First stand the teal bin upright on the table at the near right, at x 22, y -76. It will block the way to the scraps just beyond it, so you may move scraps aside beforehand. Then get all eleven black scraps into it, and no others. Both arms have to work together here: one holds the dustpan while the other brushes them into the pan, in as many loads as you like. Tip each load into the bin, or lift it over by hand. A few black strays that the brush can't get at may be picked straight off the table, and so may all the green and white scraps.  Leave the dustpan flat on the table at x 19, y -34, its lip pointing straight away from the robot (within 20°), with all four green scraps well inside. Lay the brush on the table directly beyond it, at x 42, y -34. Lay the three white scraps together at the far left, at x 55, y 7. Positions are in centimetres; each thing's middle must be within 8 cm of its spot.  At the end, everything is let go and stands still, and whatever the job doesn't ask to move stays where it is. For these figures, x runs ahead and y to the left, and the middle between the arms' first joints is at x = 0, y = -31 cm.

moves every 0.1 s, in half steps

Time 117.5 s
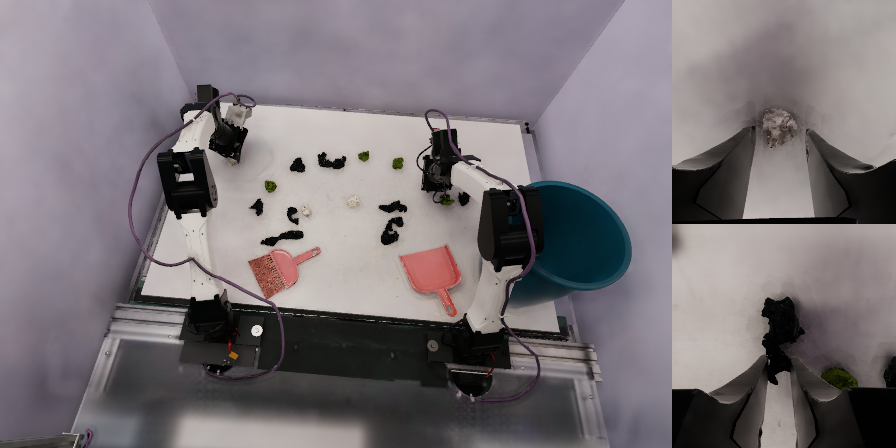C562 R569735408507588547599499488015 L421734434514590542592504462039

R458406497504486500500 L500480500
R455430494502486500500 L500478500
R437456487498478498500 L500464498
R426478482496472498500 L502452496
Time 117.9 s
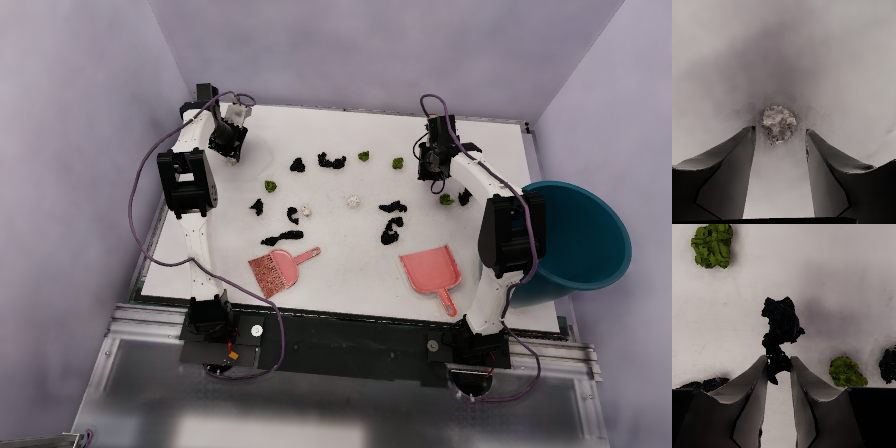C562 R562724409504586550600499494015 L421733434514590541592503462039

R418484480496468498500 L502444494
R405488486498462498500 L503436486502498500534
R403492490500462498500 L504434480502496500534
R401498492500460498500 L508436469500494500525
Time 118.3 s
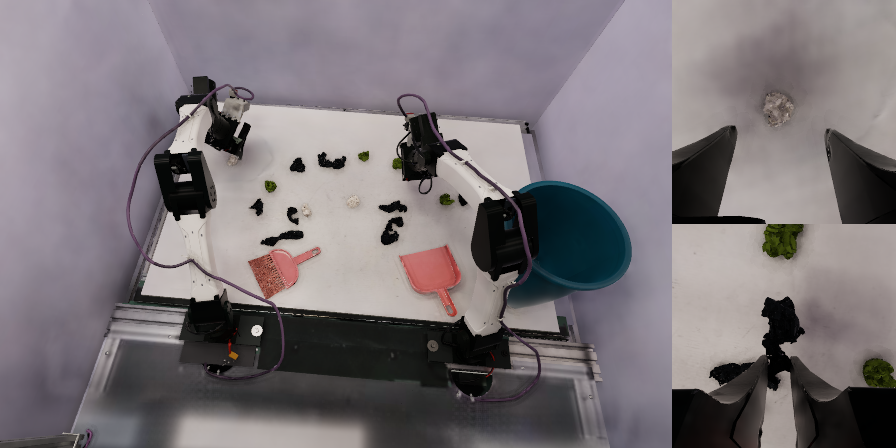C562 R550721407497586550600500507015 L421727433513590542592504462071

R427508494498468496500 L506456471
R427518494496468496500 L507476457494494500500
R425528492494468494500 L510492447492492501500
R413532491494464494500 L513498435490490501500
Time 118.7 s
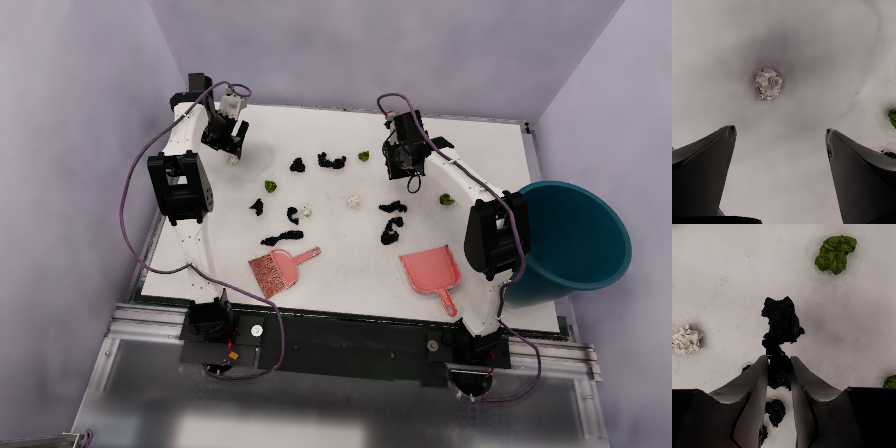C562 R536718406489585551597500523015 L422720426513590541594502465072

R425530490494468494500 L509490459496492502500
R423528490494466494500 L510482469502492504500
R423526492494466494500 L509484467504490506500
R411526493496462494500 L512494449500488506500
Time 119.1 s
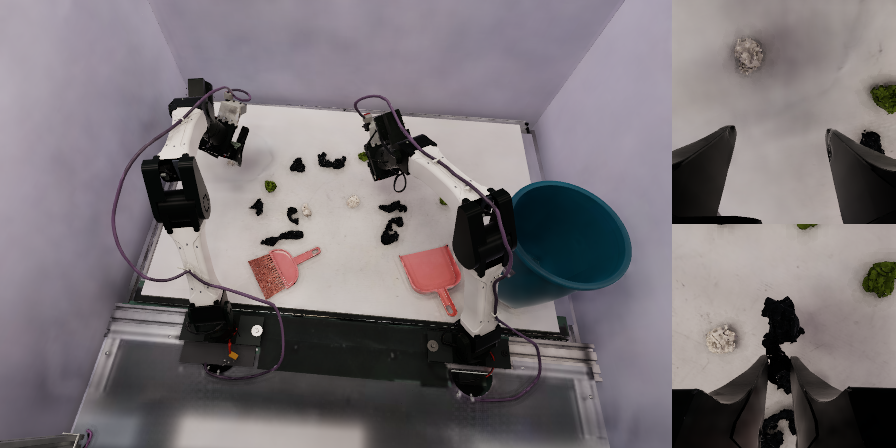C562 R526718405483586548594499535015 L423718420513590541595501468072

R427528490496468496500 L509496461500490506500
R422530482494466494500 L509492467504490506500
R422530484494466494500 L507494467504490506500
R409526491496462494500 L510500451500488506500
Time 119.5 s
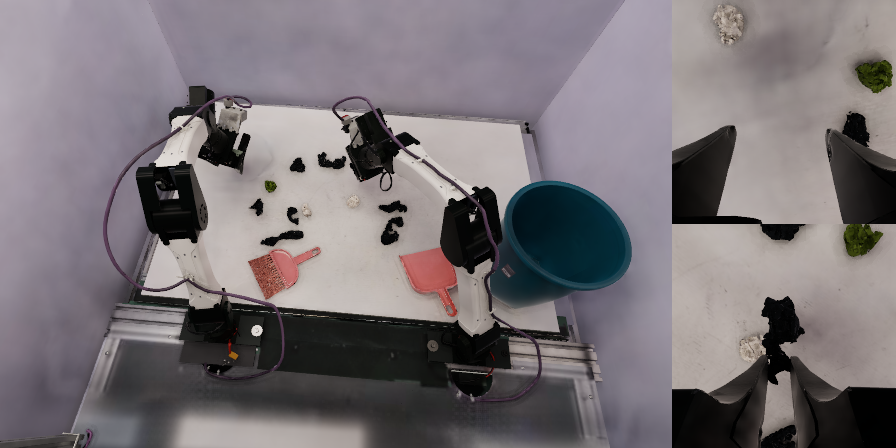C562 R512718404476586546587499549015 L426716410511591540596501472072

R427530488496468494500 L507498465502490506500
R424538482494466494500 L507494465503490508500
R424542482494466494500 L509496459503488508500
R419540488494466494500 L510500449500488506500
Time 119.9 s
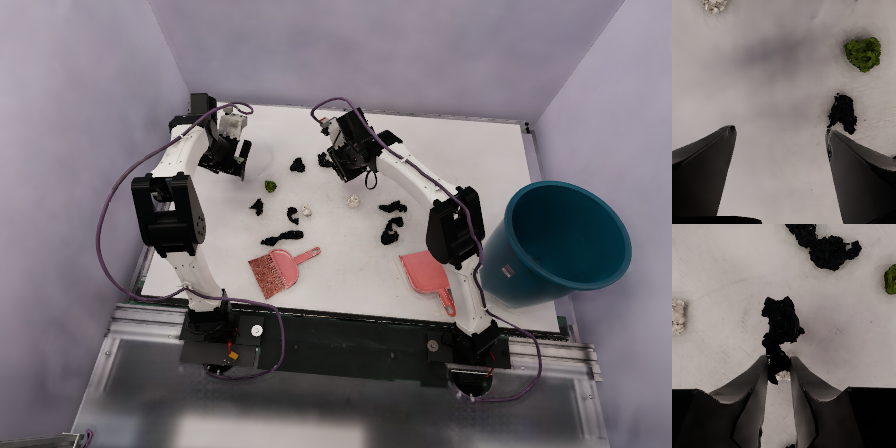C562 R500718403470585542580498560015 L428714402508591541597502476072

R415558487494468494500 L513498437500486506500
R424570480494472494500 L511494439500486506500
R442574481494476494500 L508498447500486506500
R463576485494484494500 L506500455500488506500
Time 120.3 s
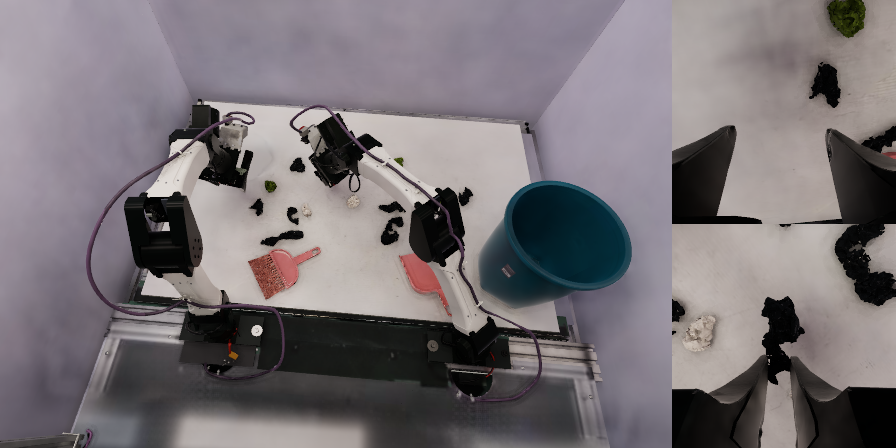C562 R489724401466586537572499569015 L430711392506591542598503481072

R472566496496488496500 L505506463498488506500
R478558500498492498500 L503510468496490506500
R476554502500492500500 L502510476496490506500
R478544502502492500500 L499512482496492506500
